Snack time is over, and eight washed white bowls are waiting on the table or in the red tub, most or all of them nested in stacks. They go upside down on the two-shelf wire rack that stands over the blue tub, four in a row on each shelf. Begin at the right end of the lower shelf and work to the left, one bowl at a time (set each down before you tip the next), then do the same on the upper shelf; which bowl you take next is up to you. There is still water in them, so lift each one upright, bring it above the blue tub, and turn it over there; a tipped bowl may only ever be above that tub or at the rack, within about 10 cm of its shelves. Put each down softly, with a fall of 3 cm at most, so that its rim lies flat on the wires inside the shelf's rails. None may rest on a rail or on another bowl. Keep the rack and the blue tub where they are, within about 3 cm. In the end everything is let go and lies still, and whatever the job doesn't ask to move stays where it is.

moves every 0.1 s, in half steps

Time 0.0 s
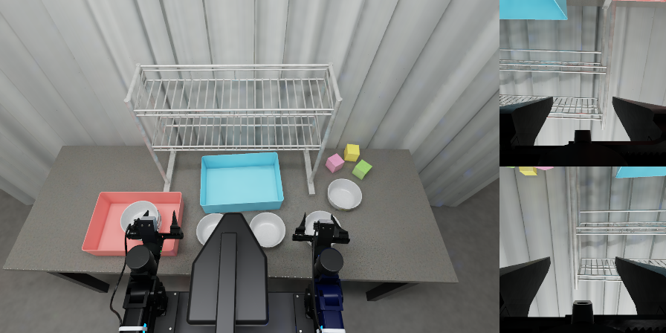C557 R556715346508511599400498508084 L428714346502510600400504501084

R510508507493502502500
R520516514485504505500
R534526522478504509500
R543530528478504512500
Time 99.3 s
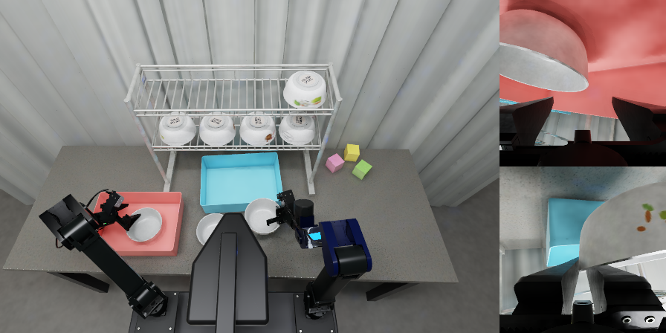C557 R526752370461561569408483464009 L382765370556561556421518559083

R499494504
R497494503
R499496501
hold
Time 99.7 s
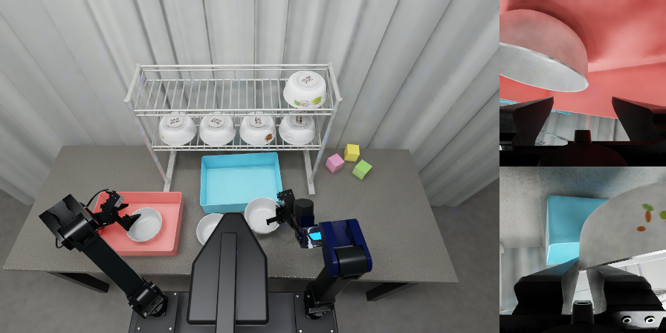C557 R526752370461560569409483463009 L382765370556561556421518559083

hold
hold
hold
R490476513499504501493
R482450524499508501493
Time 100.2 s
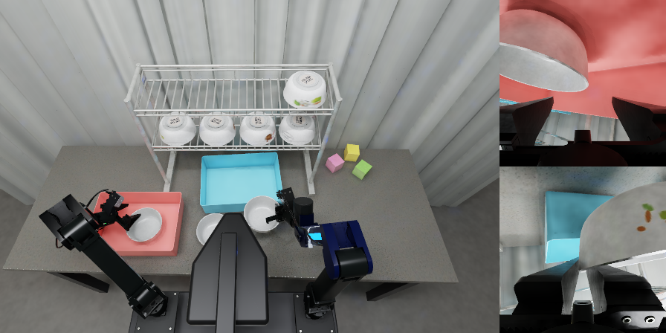C557 R525748372461560570408482464009 L382765370556561556421518559083

R472426537499512501493
R471424542496516499493
R468422544494520497493
R468422544491522497493
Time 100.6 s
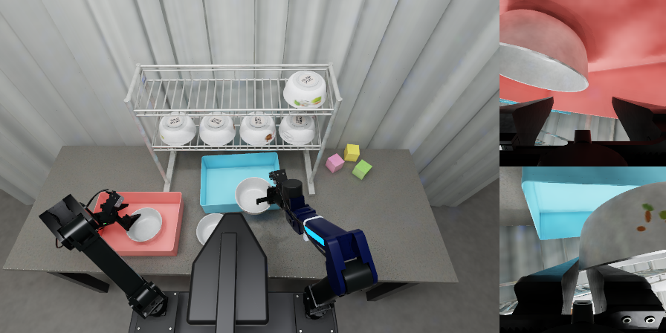C557 R517731382466558574406482471009 L382765370556561556421518559083

R468422544493522496493
R468422544496520496493
R468426542497520494493
R467426543497522494493
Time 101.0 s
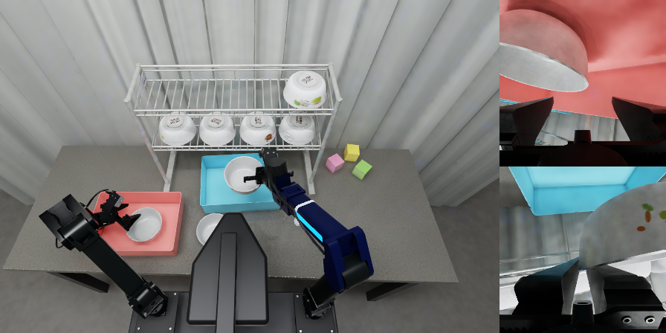C557 R509713392475559577403483482009 L382765370556561556421518559083

R467422540498522493493
R467420537503522491493
R467418535507522490493
R467416532510522490493
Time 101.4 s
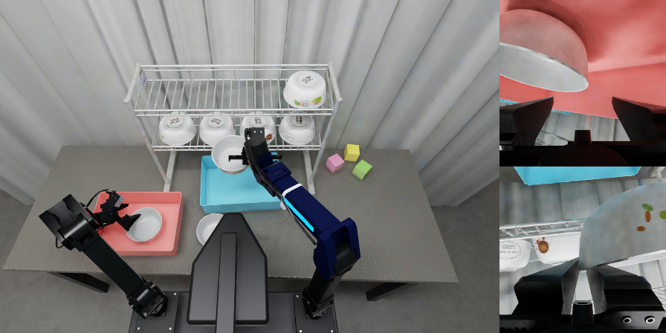C557 R500695400485555582401486492009 L382765370556561556421518559083

R472428523508520491493
R479438516508518491493
R494472509508492457493
R504496504506468425493
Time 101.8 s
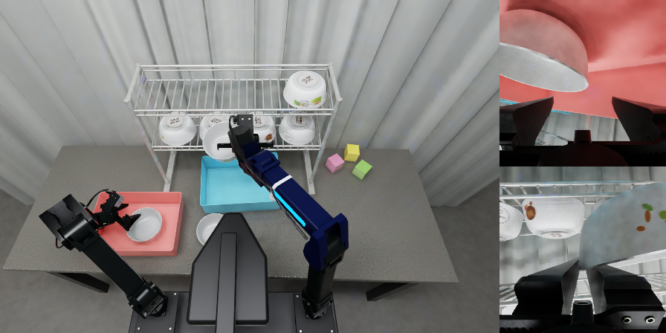C557 R495684403492551586400501491009 L382765370556561556421518559083

R510508501507450398493
R507506501509442387493
R507502501511438382493
R506502500511436382493
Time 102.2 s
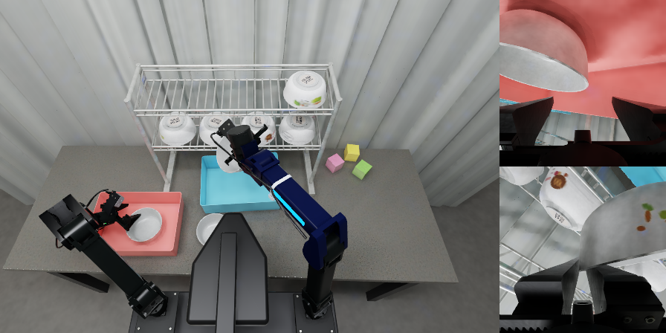C557 R496685403493551585433561458008 L382765370556561556421518559083

R503504500511436382493
R503504500511436382493
R503500500511436382493
R504500499511436382493
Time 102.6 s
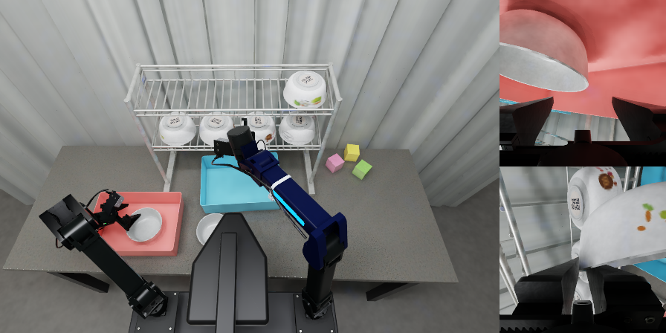C557 R495685403493551586509586449008 L382765370556561556421518559083

R504500499509440390493
R503502500510444395493
R503476486517464430493
R502452472526480464493
